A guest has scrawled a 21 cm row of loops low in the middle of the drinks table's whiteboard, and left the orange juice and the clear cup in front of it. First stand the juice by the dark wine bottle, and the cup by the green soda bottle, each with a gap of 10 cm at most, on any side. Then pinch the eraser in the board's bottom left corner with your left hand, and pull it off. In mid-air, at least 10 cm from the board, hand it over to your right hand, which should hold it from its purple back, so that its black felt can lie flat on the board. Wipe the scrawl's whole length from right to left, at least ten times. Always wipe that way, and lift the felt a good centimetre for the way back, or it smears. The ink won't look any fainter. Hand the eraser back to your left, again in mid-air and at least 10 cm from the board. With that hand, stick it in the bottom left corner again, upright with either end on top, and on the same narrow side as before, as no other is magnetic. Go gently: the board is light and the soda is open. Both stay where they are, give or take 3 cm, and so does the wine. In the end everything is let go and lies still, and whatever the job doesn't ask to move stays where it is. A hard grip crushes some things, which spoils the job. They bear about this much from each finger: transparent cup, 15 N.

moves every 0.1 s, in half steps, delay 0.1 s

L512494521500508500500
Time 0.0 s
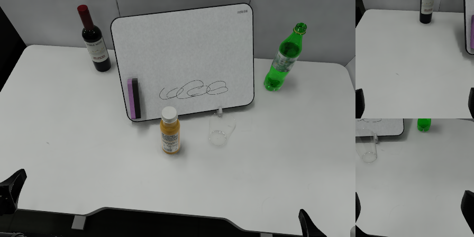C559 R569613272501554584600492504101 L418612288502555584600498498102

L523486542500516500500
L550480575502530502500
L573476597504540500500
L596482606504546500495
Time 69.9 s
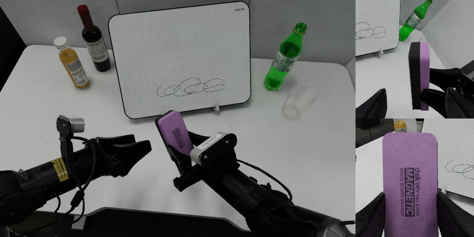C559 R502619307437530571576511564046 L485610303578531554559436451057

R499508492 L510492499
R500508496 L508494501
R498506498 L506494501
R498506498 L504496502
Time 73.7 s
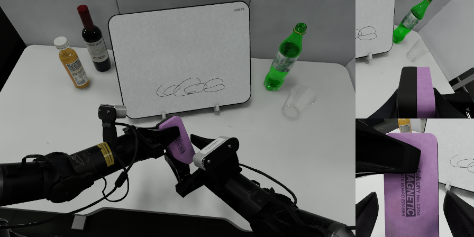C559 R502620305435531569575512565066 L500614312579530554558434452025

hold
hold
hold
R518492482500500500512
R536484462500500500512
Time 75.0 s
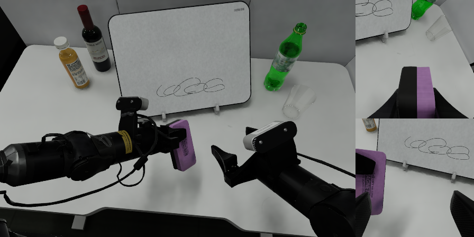C559 R531614307457551574587504549079 L503626316568557545573443462025

R556496514495518487500 L427566570484468560490
R533492509497510494500 L404546595495454563490
R519492504500506498500 L383532611499444566490
R504492500 L375512610508438557490
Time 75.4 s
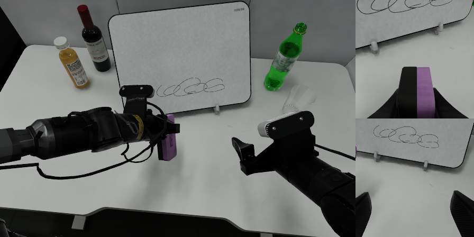C559 R540614310469558575592498539079 L494636329538579548593468480025

R502492500 L375496608514440553490
R500492498 L395490592516450540490
R500492498 L412492578515458531490
R500492500 L435506565510472521490
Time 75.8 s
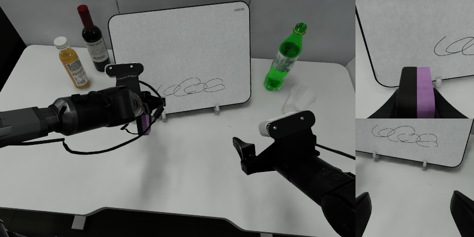C559 R540614310469558575592498539079 L477636346501580560600493506025

R500492500 L450518562507480513490
R500496500 L463526552505488510490
L472526543503492506490
L483518532502494504490
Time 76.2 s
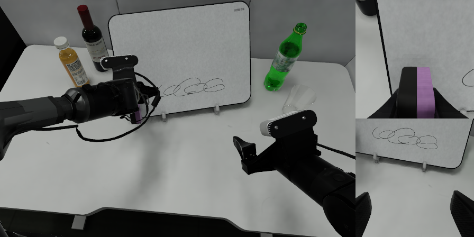C559 R540613310469557576592498539079 L471640355491578562599500515025

L488510523
L490506517
L490504515
L489502511
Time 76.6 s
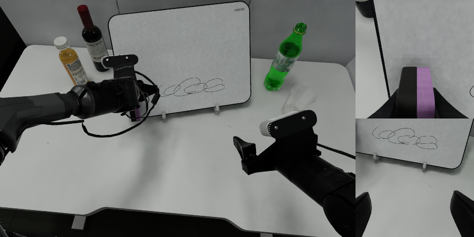C559 R540613310469557576592498539079 L470642358490578562599500516025

L491498507
L492496505
L492496503
L492496503
L492496503
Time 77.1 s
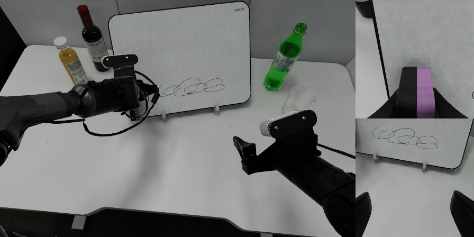C559 R540613310469557576592498539079 L470643359490578562599500516025

L492496503
L494496503
L494496503
L494496503
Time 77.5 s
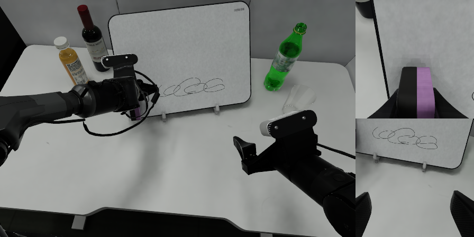C559 R540613310469557576592498539079 L470643359490577563599500517025

L496498502
L496498500
L496498500
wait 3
L498500500500500500525
L498500500500500500525
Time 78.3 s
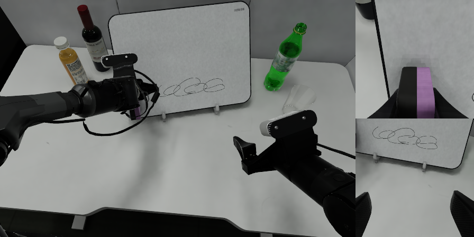C559 R540613310469557576592498539079 L470643360489577563599500517027

L498500500500500500519
hold
L504502496
L504502496
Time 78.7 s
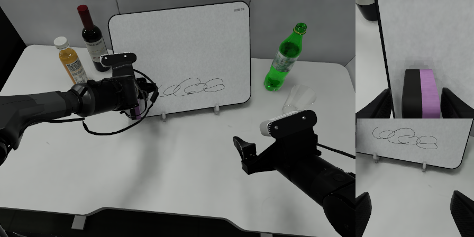C559 R540613310469557576592498539079 L469642360489577563598500517048

L504502496
L504484481
L507466467
L508444447498500500508
L511434434496502500508
L486458427486520500508
